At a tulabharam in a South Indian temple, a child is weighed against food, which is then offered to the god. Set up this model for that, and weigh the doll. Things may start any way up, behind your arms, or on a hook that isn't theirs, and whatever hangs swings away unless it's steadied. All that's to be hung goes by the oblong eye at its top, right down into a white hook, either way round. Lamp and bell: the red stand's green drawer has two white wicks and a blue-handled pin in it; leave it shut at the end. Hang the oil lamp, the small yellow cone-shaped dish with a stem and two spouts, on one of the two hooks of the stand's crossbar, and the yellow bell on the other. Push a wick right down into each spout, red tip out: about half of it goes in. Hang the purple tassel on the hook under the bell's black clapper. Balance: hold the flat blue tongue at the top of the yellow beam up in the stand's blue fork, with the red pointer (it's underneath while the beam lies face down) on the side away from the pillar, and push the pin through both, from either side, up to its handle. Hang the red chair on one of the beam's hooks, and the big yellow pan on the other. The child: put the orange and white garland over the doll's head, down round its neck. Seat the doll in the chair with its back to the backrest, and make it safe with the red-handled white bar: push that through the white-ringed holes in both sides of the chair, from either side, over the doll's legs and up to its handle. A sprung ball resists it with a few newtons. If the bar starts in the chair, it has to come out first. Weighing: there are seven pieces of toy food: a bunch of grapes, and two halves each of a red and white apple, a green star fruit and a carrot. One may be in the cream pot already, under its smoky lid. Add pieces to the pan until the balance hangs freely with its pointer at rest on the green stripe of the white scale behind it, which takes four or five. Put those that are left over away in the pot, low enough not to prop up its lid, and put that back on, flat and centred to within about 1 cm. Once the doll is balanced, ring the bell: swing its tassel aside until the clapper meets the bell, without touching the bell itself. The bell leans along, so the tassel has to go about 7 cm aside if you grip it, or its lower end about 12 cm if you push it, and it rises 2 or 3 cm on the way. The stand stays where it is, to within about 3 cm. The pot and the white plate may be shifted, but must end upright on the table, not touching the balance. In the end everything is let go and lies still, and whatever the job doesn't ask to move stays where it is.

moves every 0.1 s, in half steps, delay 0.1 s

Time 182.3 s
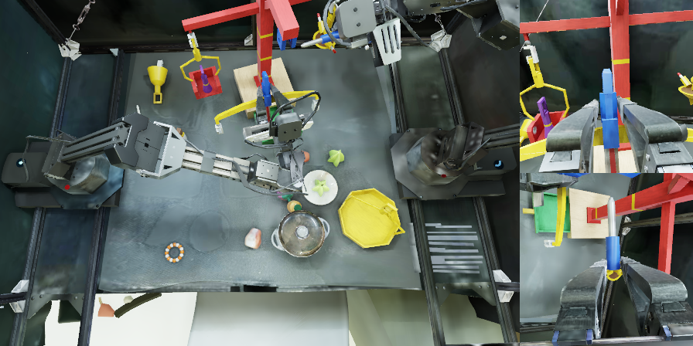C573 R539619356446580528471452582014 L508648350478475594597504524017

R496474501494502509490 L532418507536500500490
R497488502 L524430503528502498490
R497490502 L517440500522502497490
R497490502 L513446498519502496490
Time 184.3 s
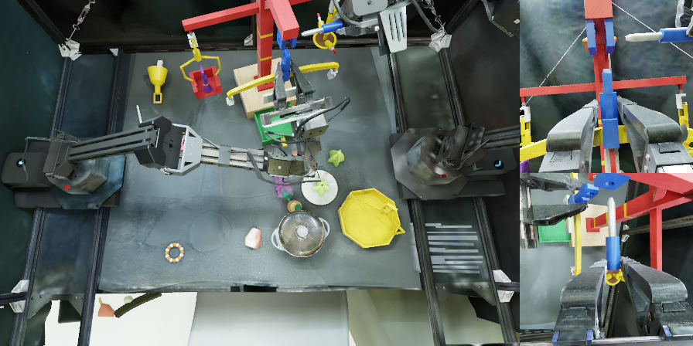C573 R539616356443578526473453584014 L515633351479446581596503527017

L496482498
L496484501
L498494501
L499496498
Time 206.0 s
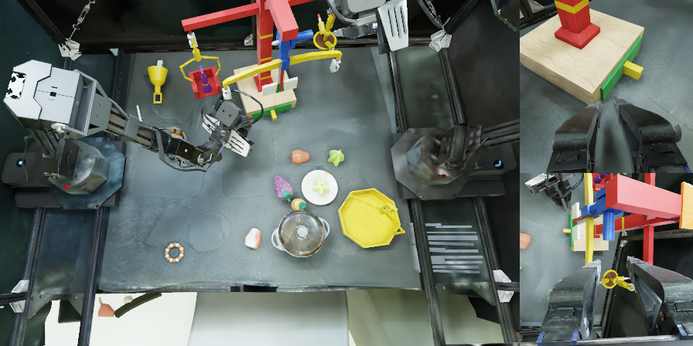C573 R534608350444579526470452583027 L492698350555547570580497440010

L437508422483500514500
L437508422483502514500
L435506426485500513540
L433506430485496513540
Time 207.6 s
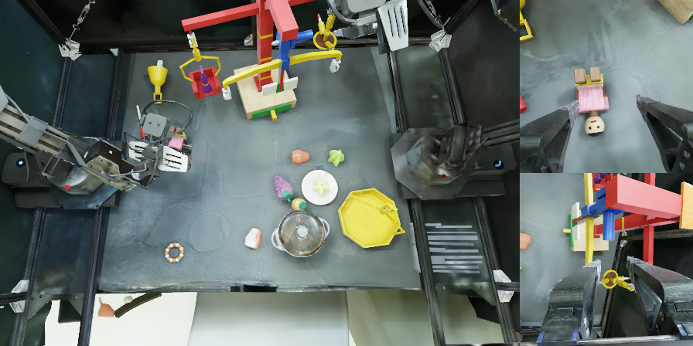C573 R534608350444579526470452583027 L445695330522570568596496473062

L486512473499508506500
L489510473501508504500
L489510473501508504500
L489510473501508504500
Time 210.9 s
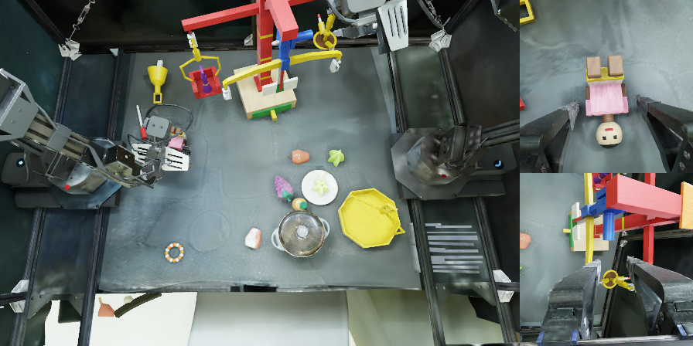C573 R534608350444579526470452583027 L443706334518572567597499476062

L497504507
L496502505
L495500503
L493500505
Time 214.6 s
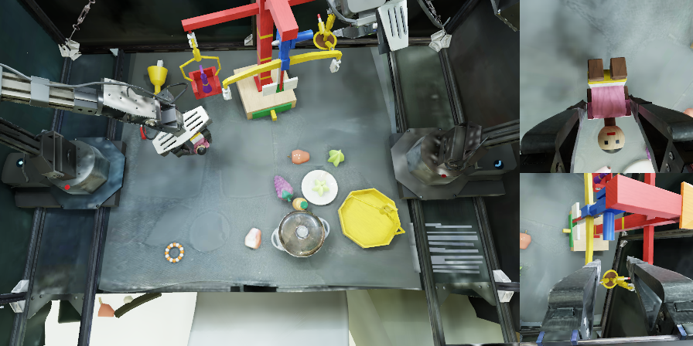C573 R534608350444579526470452583027 L466694326529595506579472555045

L571480480464478476490
L572480478464476476490
L575480478464476476490
L575482478464476479490
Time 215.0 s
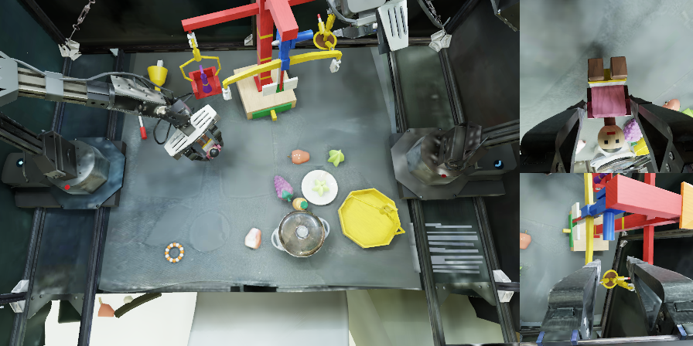C573 R534608350444579526470452583027 L475694322539591488568479570045

L577480481465478478490
L558482492476484483490
L553482493479486483490
L554480494482486484490
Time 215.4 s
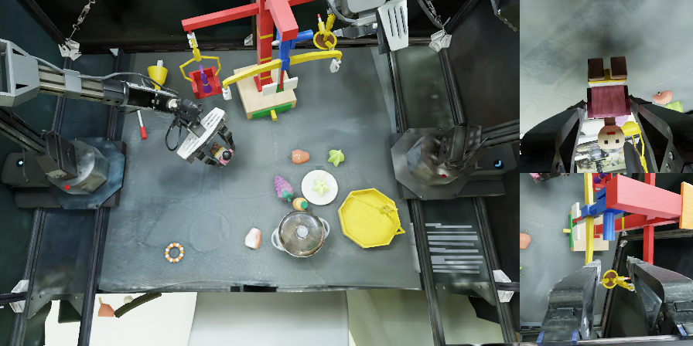C573 R534608350444579526470452583027 L483694319548585477560488579045

L553482493482486484490
L542480498487488487490
L539482500489490488490
L536480502492492488490
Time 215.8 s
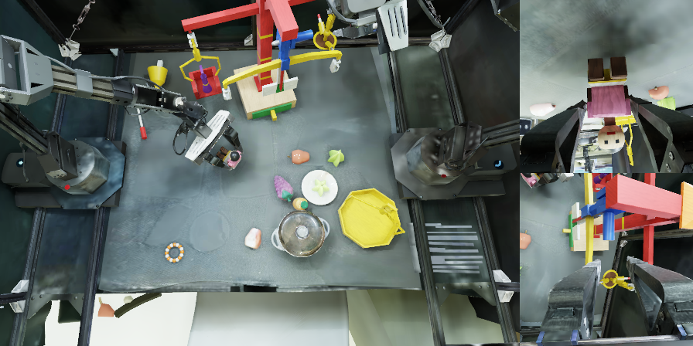C573 R534608350444579526470452583027 L488693317553580472553494584045

L534482501492492488490
L533482502492492488490
L534482504492492488490
L534482504492492488490
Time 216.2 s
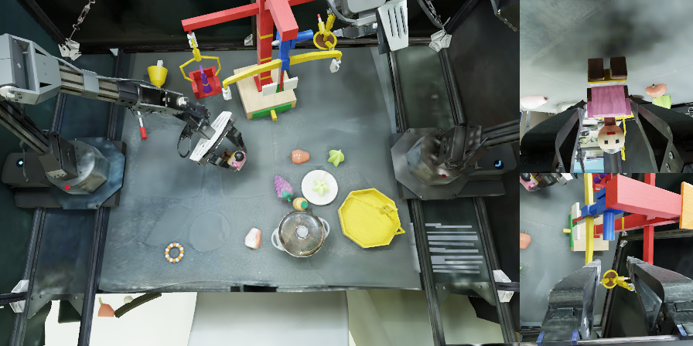C573 R534608350444579526470452583027 L491694317557576470549497587045

L530480501494494492490
L522482504498496494490
L519480504500500493490
L516482501501500494490
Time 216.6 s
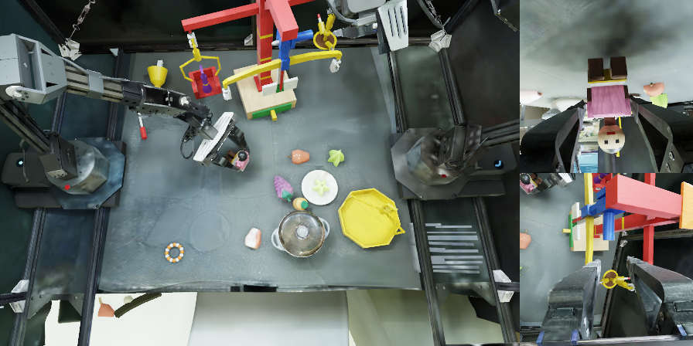C573 R534608350444579526470452583027 L493694317559575469547499588045

L515482504503500493490
L516480506503500493490
L512482504
L508488502
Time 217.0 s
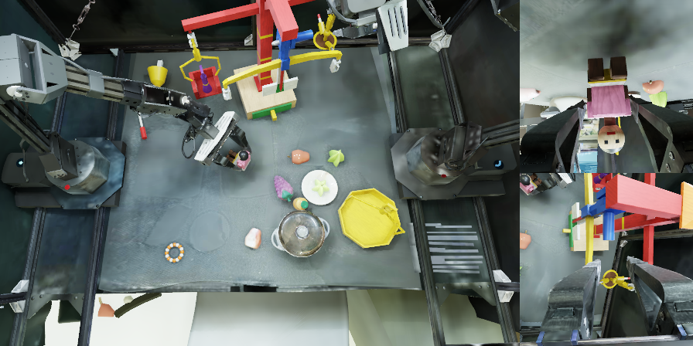C573 R534608350444579526470452583027 L494693317560574469547499588045

L506490501
L504490499
L502492499
L502494499
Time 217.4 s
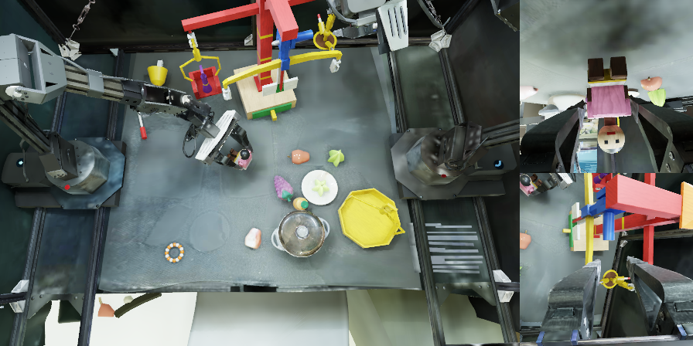C573 R534608350444579526470452583027 L495691317561573469547498588045

hold
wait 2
L500512500499500498490
L500524500498498497490
L497528499
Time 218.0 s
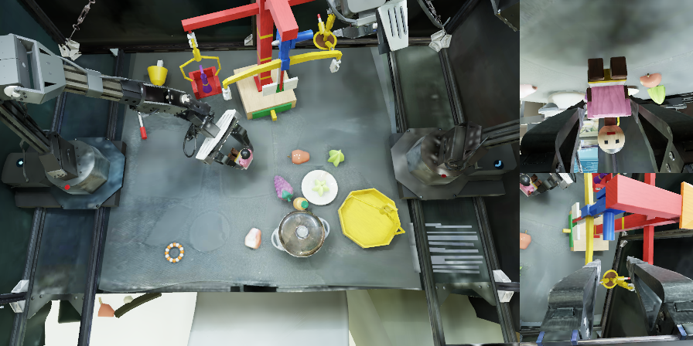C573 R534608350444579526470452583027 L496691317563571469548495588045

L492536498495496503490
L489538498495498503490
L488540496495498503490
L487538499495496503490
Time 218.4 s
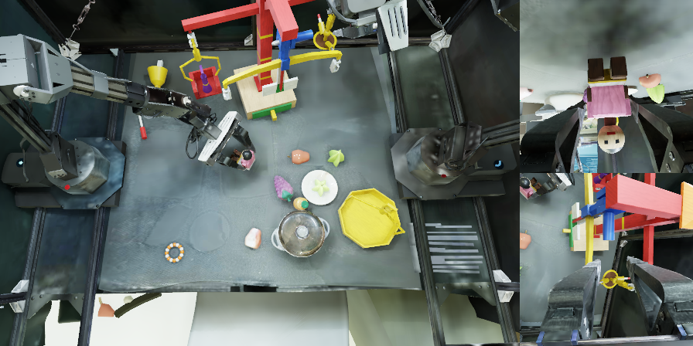C573 R534608350444579526470452583027 L497694317565570469547495588045

L487540499495496503490
L489538498495496503490
L487534499493496505490
L487528499495498506490
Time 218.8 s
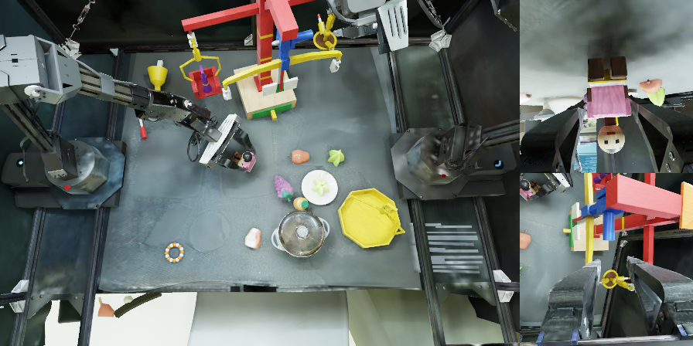C573 R534608350444579526470452583027 L497696317566568469546495589045

L486522500496498505490
L486522500497498507490
L484520499497500507490
L486520500497500507490
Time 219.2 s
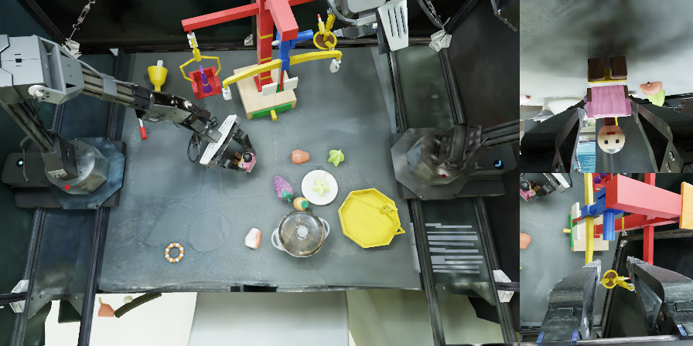C573 R534608350444579526470452583027 L497697317566569469546496589045

L489516498
L493510500
L496506498
hold
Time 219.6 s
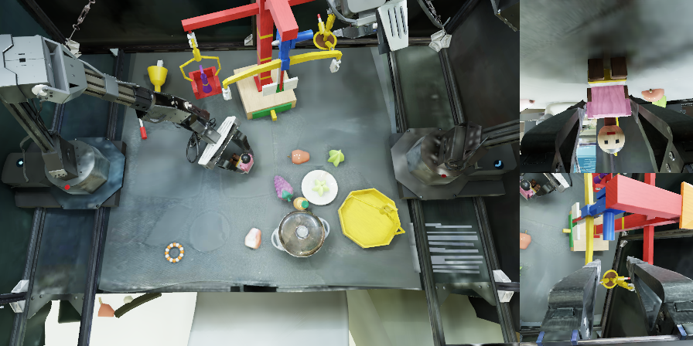C573 R534608350444579526470452583027 L496699317565570469546497589045

L499502498500500500519
L497502499500500500519
L499502498500500500517
hold
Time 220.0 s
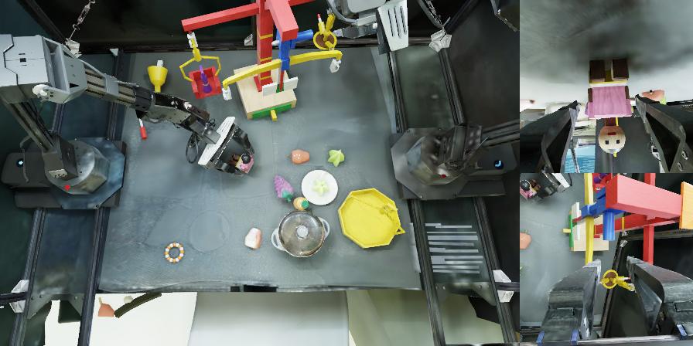C573 R534608350444579526470452583027 L495700317564570468546498589062

hold
hold
hold
hold
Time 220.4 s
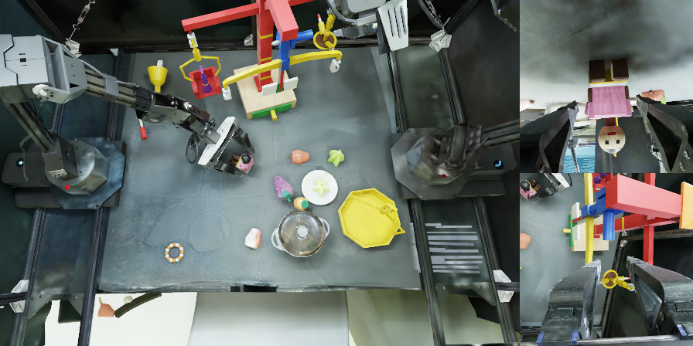C573 R534608350444579526470452583027 L495700317565570469546498589062

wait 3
L491488504
L481478511
L467454515500502500500
L459438518502504499500
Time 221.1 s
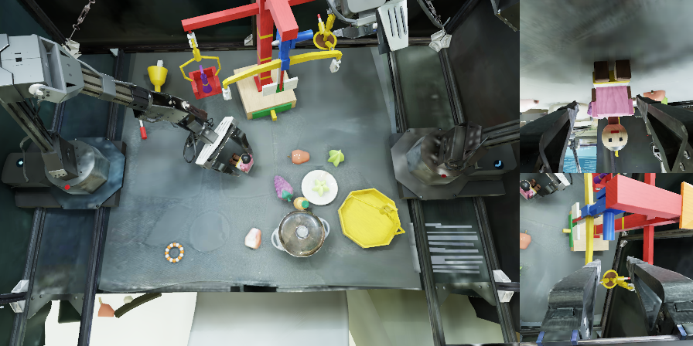C573 R534608350444579526470452583027 L492698317563570468546499589062

L453430496511514505500
L455430473518524509500
L459446448521530513500
L463460431519534514500
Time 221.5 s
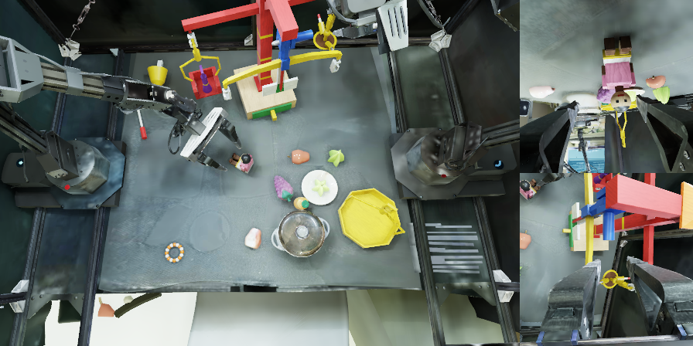C573 R534608350444579526470452583027 L484687314556576467555496584062

L473472439515528511500
L477478441513524513500
L476480436512522514500
L475482435510522515500
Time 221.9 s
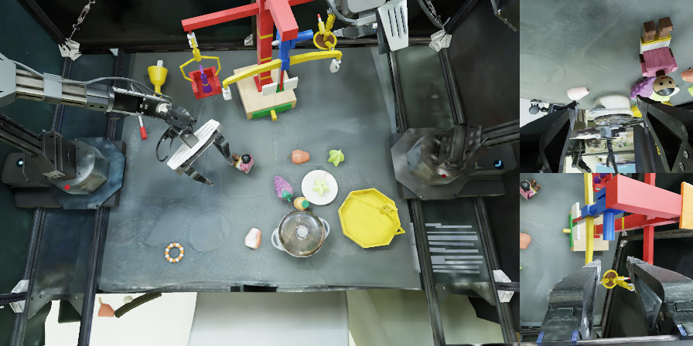C573 R534608350444579526470452583027 L478685302542583465567498575062

L471486433513524515500
L466488436513522515500
L467488438515522514500
L464488440517520515500
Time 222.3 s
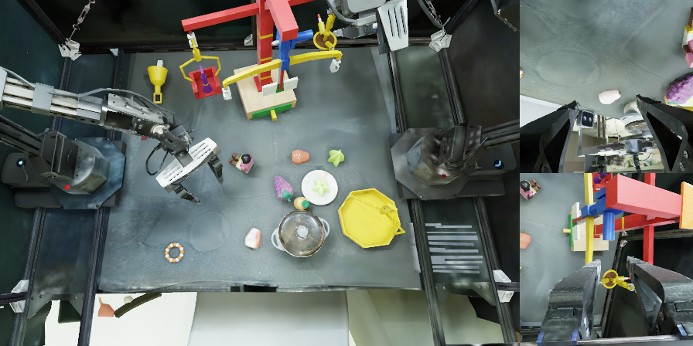C573 R534608350444579526470452583028 L470685290527590466576502565062

L459492441520520515500
L464492447518518512500
L462494451522516511500
L458494449525516512500
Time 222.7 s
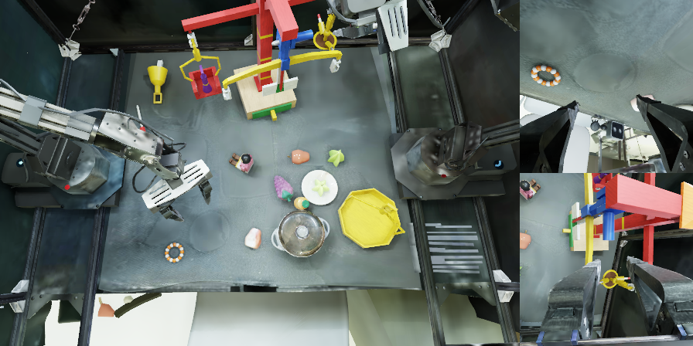C573 R534608350444579526470452583028 L462686280514595474581504558062

L468494457523514509500
L464498454525514505500
L465506456527512504500
L469506458524514503500
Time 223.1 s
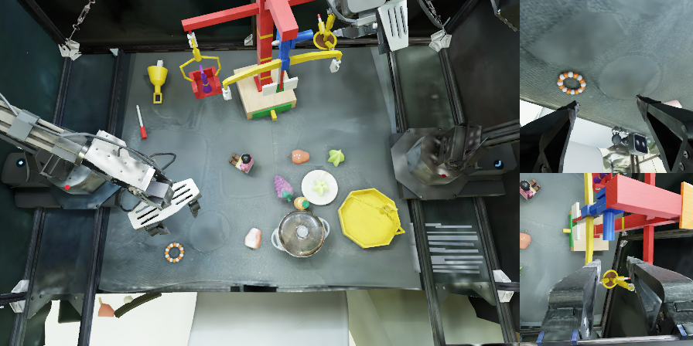C573 R534608350444579526470452583028 L453687271506599487585501553062

L477512463519512504500
L485514471516508501500
L486516473513506501500
L490512475510506500500
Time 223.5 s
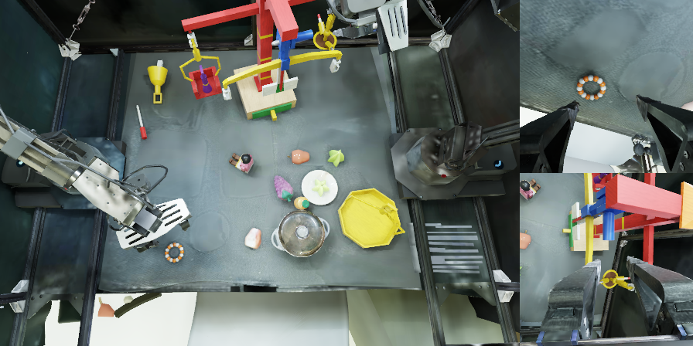C573 R534608350444579526470452583028 L448689265504600496588499547062

L498506482507504500500
L499508488
L502508489503502501500
L501508487
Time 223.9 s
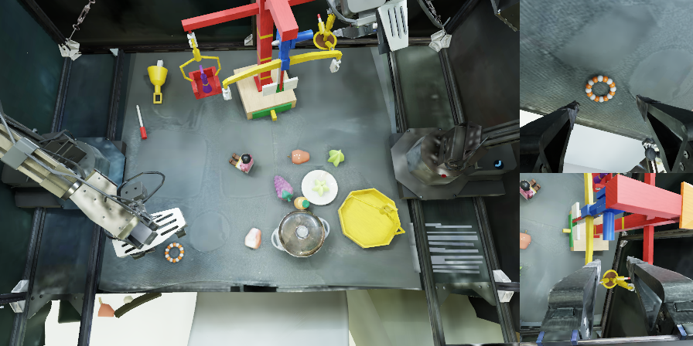C573 R534608350444579526470452583028 L446691263502600499589498546062

L499508484503504501500
L499508484
L500506486503502501500
L503504491
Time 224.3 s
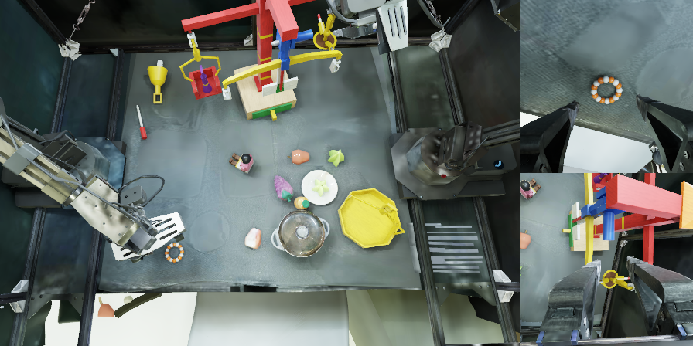C573 R534608350444579526470452583028 L444693261501600501590499544062

L507500493
L509498496
L508498497
L509498496
L508498497
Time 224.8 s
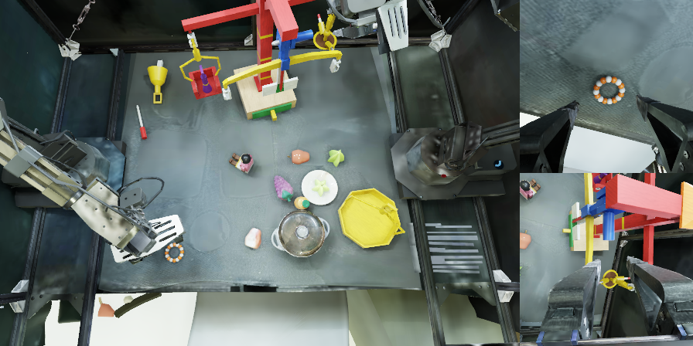C573 R534608350444579526470452583028 L444693261501600501590499544062

L508498497
L504498499
hold
hold
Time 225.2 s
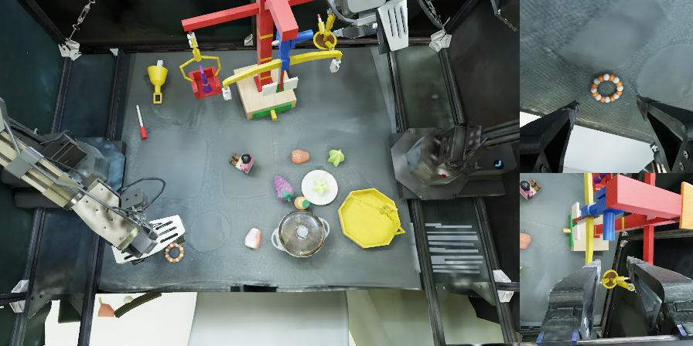C573 R534608350444579526470452583028 L445693261501600501590498544062

hold
L501514494
L505526489
L507538486
L509542484
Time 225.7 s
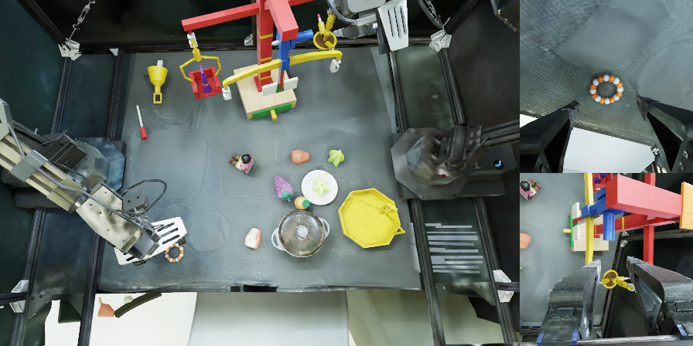C573 R534608350444579526470452583028 L446697259501600501590498544062

L508534487
L504530492
L502524496
L502522499
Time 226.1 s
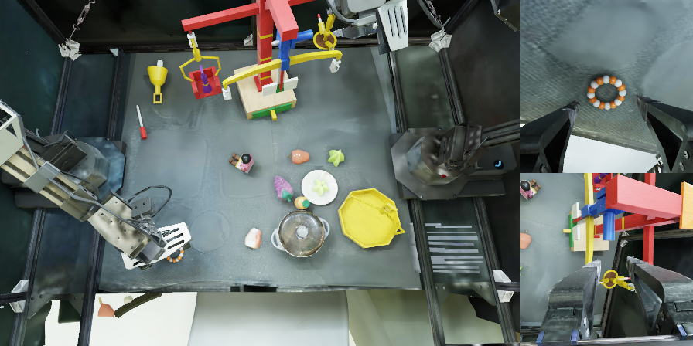C573 R534608350444579526470452583028 L447702257501600501590498544062

L497522502
L495518503
L493518505
L492520506
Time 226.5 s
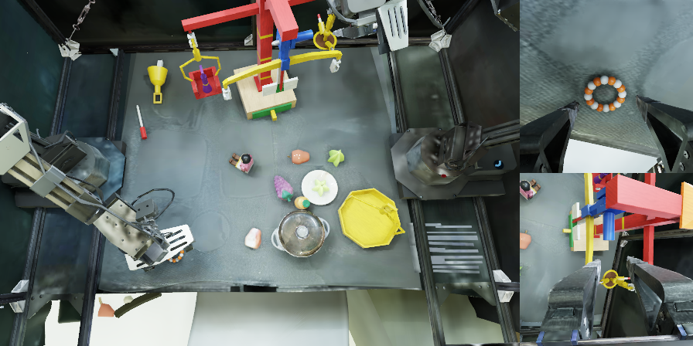C573 R534608350444579526470452583028 L448705257502600501590498544062

L493522507
L491516508
L490510507
L490506507
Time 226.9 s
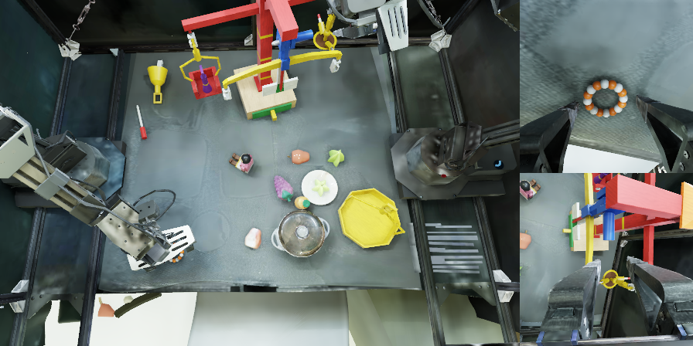C573 R534608350444579526470452583028 L448707257502600501590498544062

L492504506
L490506507
L492504506503500501460
L493504505503500501460
L495504503501500502460
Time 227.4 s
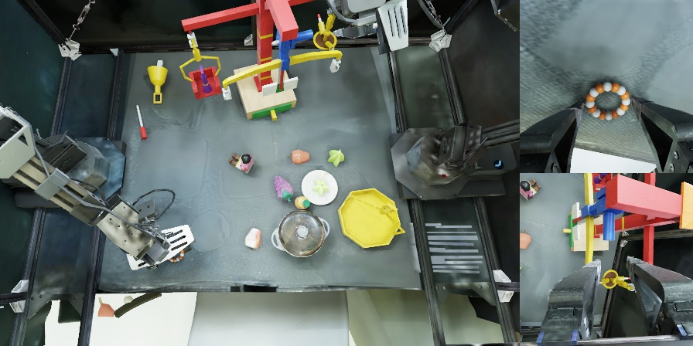C573 R534608350444579526470452583028 L448707257502600501590498544048

L494504502501500502460
L496502501500500500460
L497502502501500502460
L497502502
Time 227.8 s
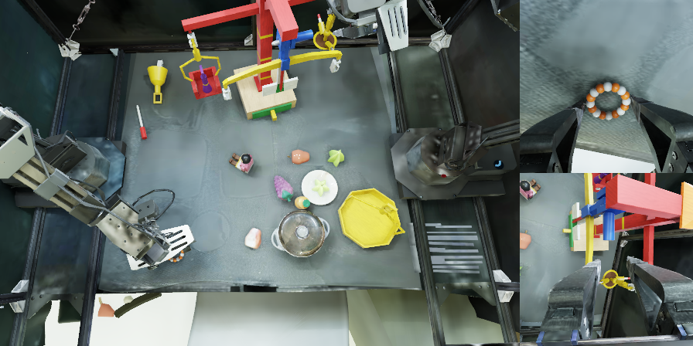C573 R534608350444579526470452583028 L447707257502600501590498544048

L497502502
L497502502
L497502502
L496502501
L497502502
L495504503
L496502501
L497502502
hold
L497502502
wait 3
L500484500
L501468497
L511446505500496500490
L531424506497490495490
L553424522495482493490
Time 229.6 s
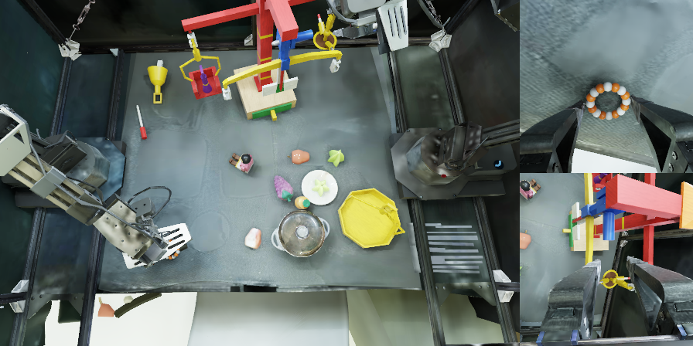C573 R534608350444579526470452583028 L445702259498600505589500545048

L568434539497474492490
L569446545498472494490
L569448548498470494490
L568450553500470493490
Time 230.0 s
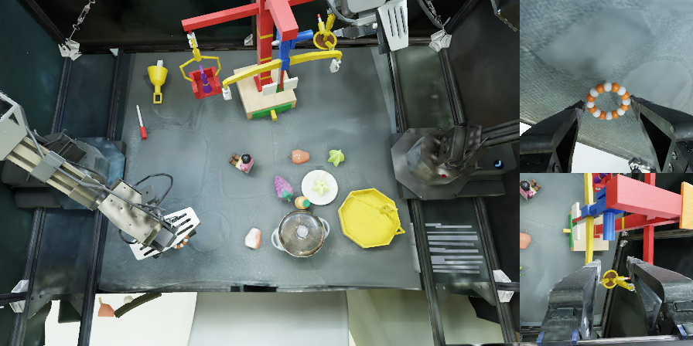C573 R534608350444579526470452583028 L454695267496600506582500558048

L568450558499470491490
L564452563499470491490
L564452565499470491490
L561452565500470493490
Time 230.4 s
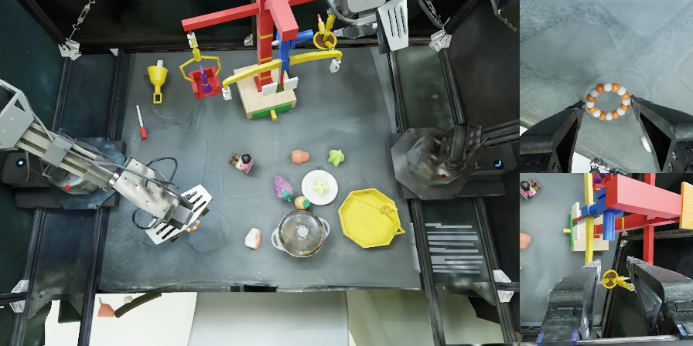C573 R534608350444579526470452583028 L462691279494600507571500571048

L562454566502470492490
L562458569502470492490
L562464569500470493490
L563470571500470493490
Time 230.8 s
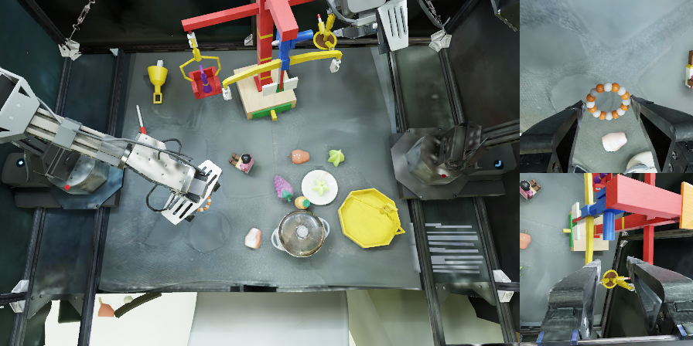C573 R534608350444579526470452583028 L469686290493600507558498582048

L566474571499470491490
L566476569499470491490
L569478569499472491490
L572482567499472488490
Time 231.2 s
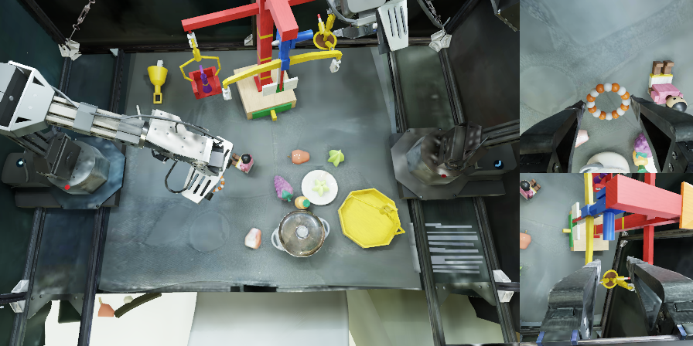C573 R534608350444579526470452583028 L478684302493600506543498590048

L564484558499476488490
L558486550499480488490
L554488543498484489490
L549488537498486489490
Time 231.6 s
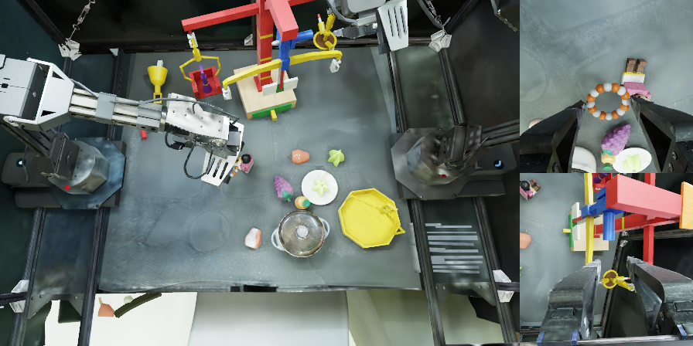C573 R534608350444579526470452583028 L486684310494600504532498595048

L544486533499488488490
L534484521500492490490
L532484519500492490490
L530484519500494490490
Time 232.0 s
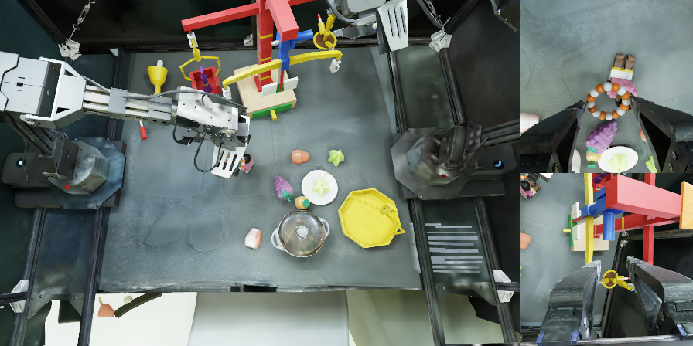C573 R534608350444579526470452583028 L489685313495600503528498596048

L531486520499492491490
L532484522499492488490
L533484523499492488490
L532482519499494488490
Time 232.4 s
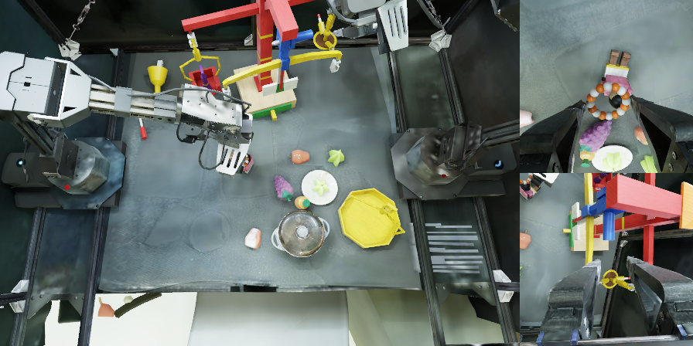C573 R534608350444579526470452583028 L491686316496600503526499597048

L528482517500494490490
L523482513500496490490
L521482510502496492490
L520480511502498492490
